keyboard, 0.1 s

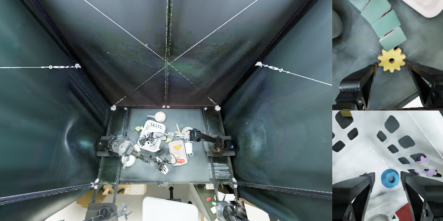R -165 1222 286, -45 89 3, -45 -26 86, 35. L -22 1242 52, 9 99 8, 69 -1 -73, 52. Camera 1269, 2 90 44, 100 -2 0

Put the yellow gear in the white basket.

L> x41
